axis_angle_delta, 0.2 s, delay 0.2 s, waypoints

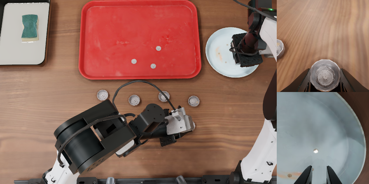R 392 -295 43, 1 1 -100, -99 -16 -1, 17. L 185 -122 13, 15 -87 -47, -98 -17 1, 35. Camera 17 29 913, 30 0 -95, -2 -100 0

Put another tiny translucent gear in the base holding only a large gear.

right position: 0.6 -1.0 -0.8; rotation: -0.99 0.17 0.00 0.5; gripper: 1.7
left position: 0.1 -0.1 0.0; rotation: 0.97 0.01 0.24 0.2; gripper: 3.0
